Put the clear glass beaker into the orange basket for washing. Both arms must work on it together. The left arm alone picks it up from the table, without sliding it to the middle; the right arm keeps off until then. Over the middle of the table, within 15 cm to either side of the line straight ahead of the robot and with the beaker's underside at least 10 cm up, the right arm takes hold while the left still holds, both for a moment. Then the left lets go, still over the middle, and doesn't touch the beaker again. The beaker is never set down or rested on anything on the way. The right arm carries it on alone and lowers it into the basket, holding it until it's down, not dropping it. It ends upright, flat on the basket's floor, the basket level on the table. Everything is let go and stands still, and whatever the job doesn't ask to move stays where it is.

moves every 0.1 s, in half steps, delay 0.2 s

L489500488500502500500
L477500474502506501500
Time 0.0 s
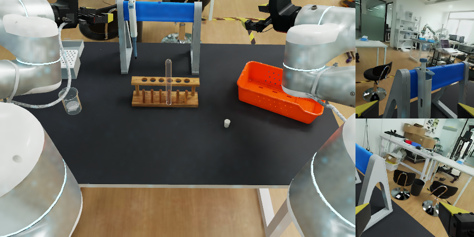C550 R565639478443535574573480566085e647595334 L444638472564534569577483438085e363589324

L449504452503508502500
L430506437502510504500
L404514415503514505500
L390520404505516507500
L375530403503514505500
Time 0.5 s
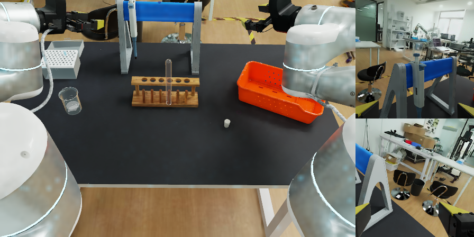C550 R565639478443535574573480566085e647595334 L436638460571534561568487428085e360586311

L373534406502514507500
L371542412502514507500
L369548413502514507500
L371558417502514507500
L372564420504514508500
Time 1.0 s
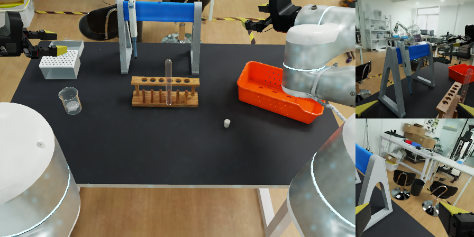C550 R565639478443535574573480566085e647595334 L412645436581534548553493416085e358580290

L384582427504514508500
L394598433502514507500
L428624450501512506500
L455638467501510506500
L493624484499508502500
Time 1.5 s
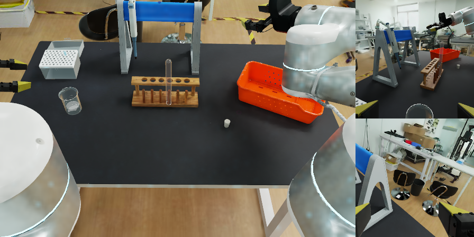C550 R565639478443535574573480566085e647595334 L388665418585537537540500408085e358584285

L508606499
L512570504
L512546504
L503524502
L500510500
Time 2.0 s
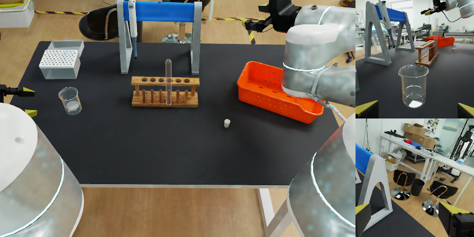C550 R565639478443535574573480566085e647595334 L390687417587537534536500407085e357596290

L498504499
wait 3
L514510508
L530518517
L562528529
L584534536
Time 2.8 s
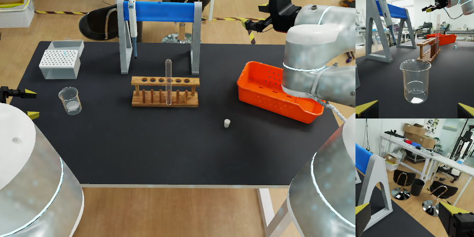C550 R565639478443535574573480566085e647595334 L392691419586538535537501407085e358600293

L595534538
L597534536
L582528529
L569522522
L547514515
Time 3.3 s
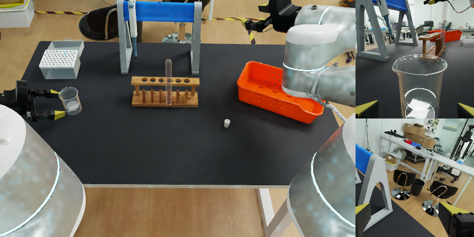C550 R565639478443535574573480566085e647595334 L410699427586538534537500407085e359606298

L532510511
L517504504
L510502500
hold
hold
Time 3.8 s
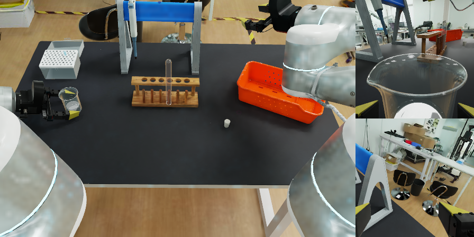C550 R565639478443535574573480566085e647595334 L416701430586537534536500407085e360610302

L503500500500500500460
L503500500500500500460
L503498500500500500467
L500500500500500500485
L500500500500500500485
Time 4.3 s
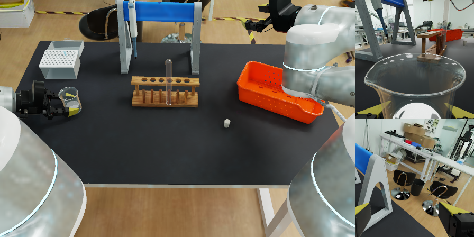C550 R565639478443535574573480566085e647595334 L417701430586538534536500407055e360610302

L500500500500500500485
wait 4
R497496488498498499500 L500484500
R494494472497496498500 L500470500
R488488447494490495500 L507440498
R482482429491486493500 L511416499
R476476409490484490500 L536394490
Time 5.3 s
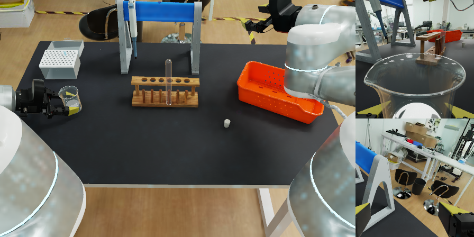C550 R563638473441538571570481569085e648588331 L417697429586538534537499407055e359606300

R466470396489480488500 L555386485
R458466389488478490500 L582390474
R458464392489480488500 L595398471501506498490
R451464394489480488500 L610412462502508497490
R444464397487478487500 L614422463504508498490
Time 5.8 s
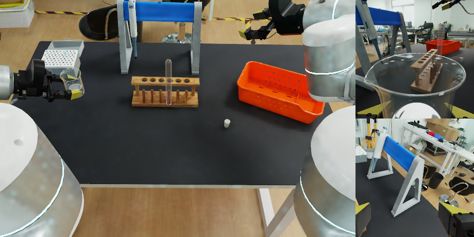C550 R555632449435551556556483581085e648562320 L430673425586539533537499407055e357594294

R438462402487478487500 L621434458501506498490
R437462406489480488500 L621440458501506498490
R429462410489480488500 L627444456501508498490
R426462413489478488500 L627448456500508497490
R420462418490478487500 L633456453500508497490
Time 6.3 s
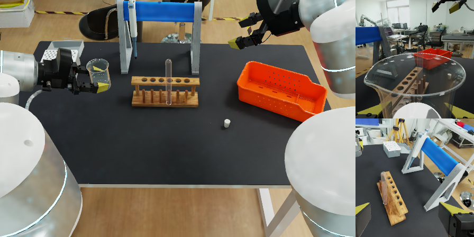C550 R540624425432563537540489591085e638536310 L456659417587539532534500406055e357589294

R420464421492480488500 L631462451501508498490
R413472420492478488500 L634470448501510498490
R410478423489478488500 L637474448500510497490
R418494439490480490500 L620482453500508497490
R427504457495482491500e475486534 L605488456500508497490
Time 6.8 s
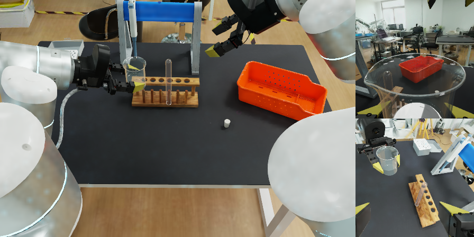C550 R521618405434573517522497597085e626520307 L484651408588538529531501405055e358590303

R447516473495486493500e492502542 L572496468498506499490
R465518490497490498500 L552498477498506499490
R486510502 L524500489
R494504501 L512500494
hold
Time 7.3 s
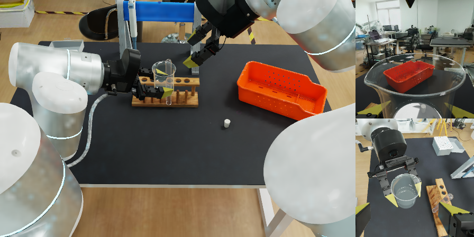C550 R509621399436576508512500599085e621516313 L500649402589537526528500404055e360593315

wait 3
R489508501
R478518502
R460536499
R450550496
R443558491
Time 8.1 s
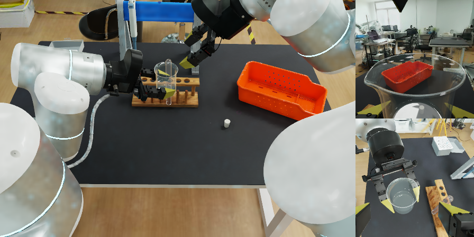C550 R506623401436576510514499599085e619518320 L501649402589537525528500404055e361593316

R443560491
R453554491e486538581
R462548493e489536568
R479534501
R486526499
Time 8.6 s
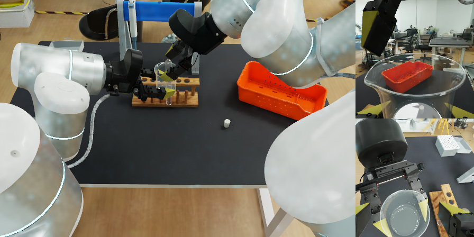C550 R494636401436576508512499599085e615524338 L501649402589537525528500404055e361593316

R493512499
R498506499
hold
hold
hold
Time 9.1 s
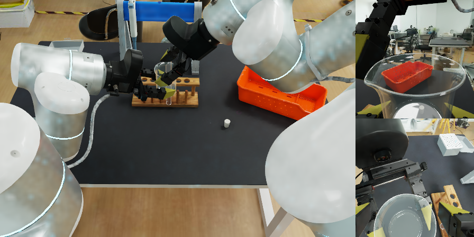C550 R493638401436576508512500599085e614526342 L501649402589537525528500404055e361593316

R501502498500500500461
R501502498500500500461
R500500500500500500474
R500500500500500500485
R500500500500500500485
R500500500500500500485
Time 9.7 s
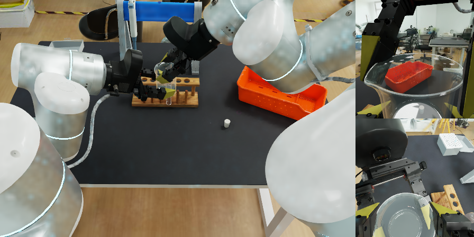C550 R493638401436576508512500599062e614526342 L501649402589537525528500404055e361593316

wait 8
L500500500500500500531
L500500500500500500531
L500500500500500500523
L500500500500500500506
hold
hold
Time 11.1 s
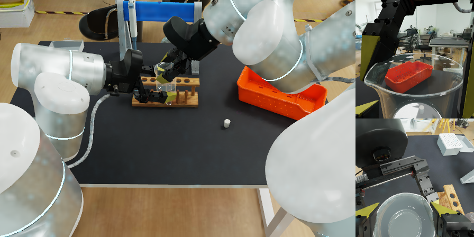C550 R493638401436576508512500599062e615526342 L501649402589537525528500404084e360592314

hold
R510500503 L485494496
R522500508 L469488491
R549498522 L442476489
R569498532 L426468487
R599498549 L415466488
R616498557 L413466487
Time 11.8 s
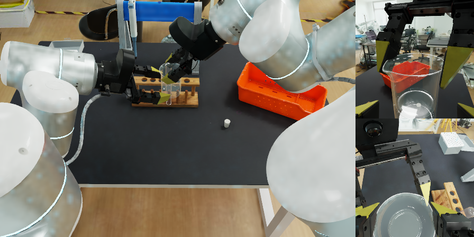C550 R500638402436576506510500599062e618527337 L493646398590537524526499403084e359587304

R625498564501510498490 L428470491
R626498567501512498490 L443476495
R624500563500510500490e536512452 L470486499
R624500566500512500490e532514459 L488494503
R626500570503512500490
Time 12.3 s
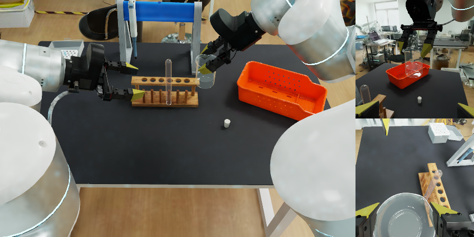C550 R526639414436576507513501599062e627527325 L479640395589538525528499404084e358579287

R624500566503510500490 Le499510494
R621504566501512498490 Le498512493
R623506568501512498490 L495498503
R620512565501510498490 L495500503
R621518566501510498490
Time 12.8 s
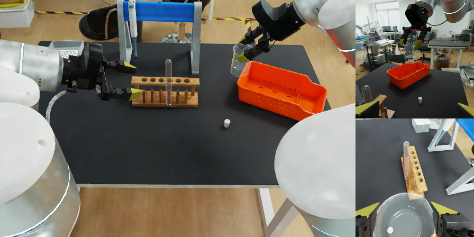C550 R553640428437576512519500598062e632531320 L479640395589537525527500404084e358580285

R616534563500510500490
R612544559500510500490
R606562554498510499490
R598572550500508497490
R577574538498506499490
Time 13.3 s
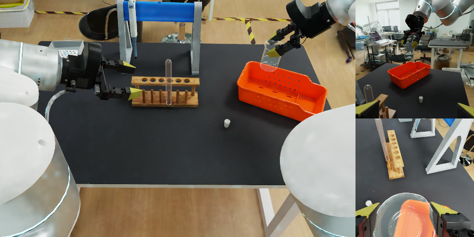C550 R580648442437576517525500597062e636539324 L478640395589538525528500404084e358580285

R562570529498506499490
R539550518
R526536513500504500490 Le499512494
R514516508 Le499512494
R506506502
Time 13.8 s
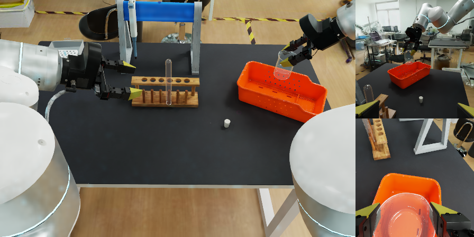C550 R592662448439577518528500596062e639548330 L479640395589538525527500404084e358580284

hold
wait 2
R491520498
R479540494
R472576487
R476600486
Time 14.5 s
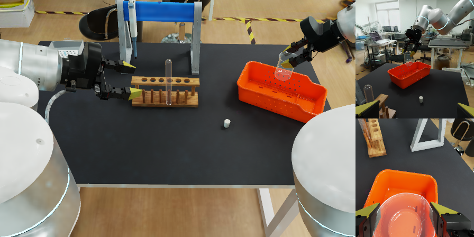C550 R592666449439577520530499595062e640552331 L478640395589538525528500404084e358581284

R484596488
R495578493
R501552498
R503536500
R503520500
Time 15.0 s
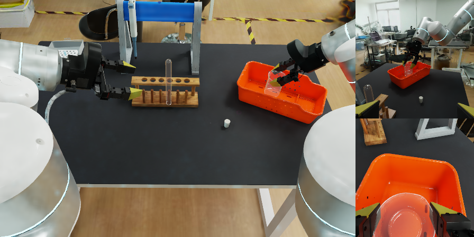C550 R588685447438576519529500596062e642563336 L478640395589537525527500404084e358581284

R503508500
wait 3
R501504498
R501504498
R500506500
R500506500
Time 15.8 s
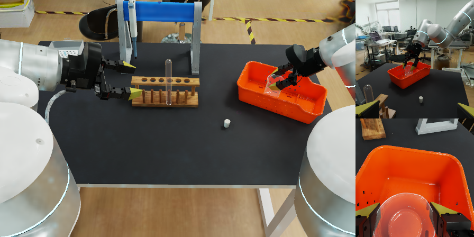C550 R589688447438576519529500596062e642565337 L478640395589537525527500404084e358581284

R500506500
R500506500
R500506500
R500506500
R500506500
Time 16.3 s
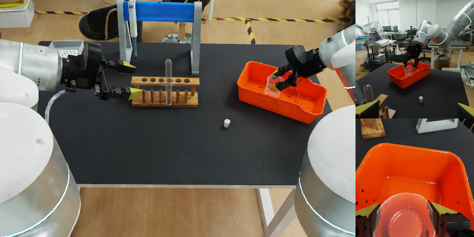C550 R589689447438576519529500596062e642566337 L478640395589537525527500404084e358581284

R500506500
R498506499
R500500500
hold
R500498500
R500498497
R500496497
R500496497
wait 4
R500498500500500500523
R500498500500500500523
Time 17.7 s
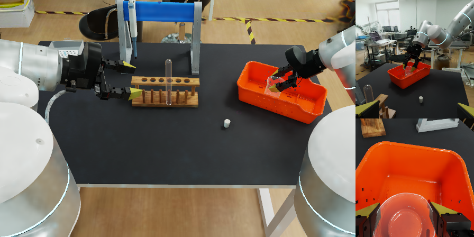C550 R589689447439577519529500596064e642566337 L478640395589537525527500404084e358581284

R500500500500500500517
hold
hold
hold
hold
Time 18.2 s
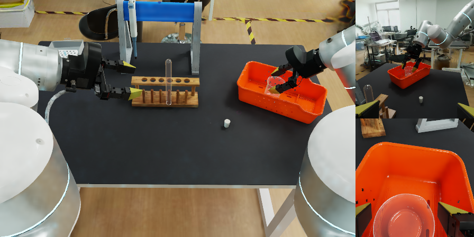C550 R589689447438577519529500596083e643564336 L478640395589537525527500404084e358581284

R508488496
R518474494
R540438491
R556410488
R559392491
R552386493
R534406496
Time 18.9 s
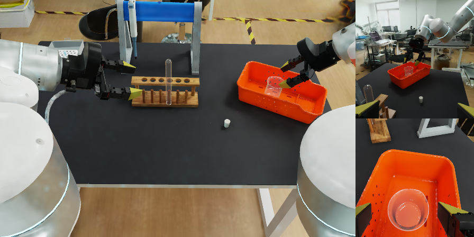C550 R598674443439577518529501596083e642556330 L478640395589537525527500404084e358581284

R524426502
R510462500
R503484502
hold
hold
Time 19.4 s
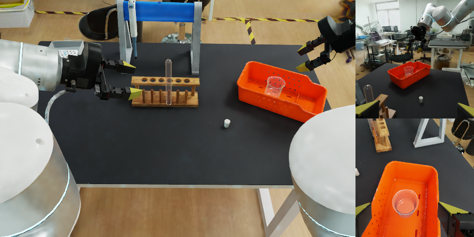C550 R603659443439577519529500596083e641546323 L478640395589537525527500404084e358581284

hold
hold
hold
hold
hold
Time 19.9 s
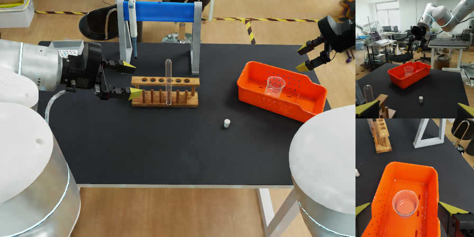C550 R603659443439577519529500596083e641546323 L478640395589537525527500404084e358581284

hold
hold
hold
hold
hold
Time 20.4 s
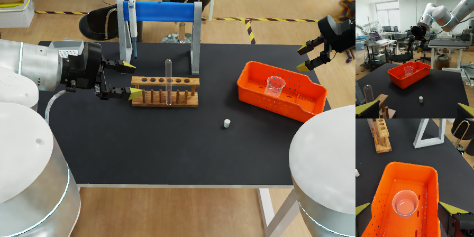C550 R603659443439577519529500596083e641546323 L478640395589537525527500404084e358581284

hold
hold
hold
hold
hold
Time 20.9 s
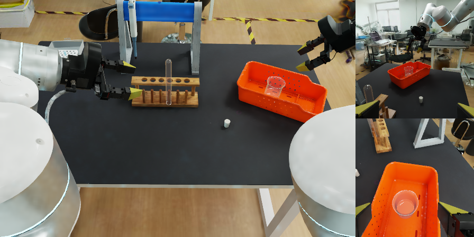C550 R603659443439577519529500596083e641546323 L478640395589537525527500404084e358581284

done
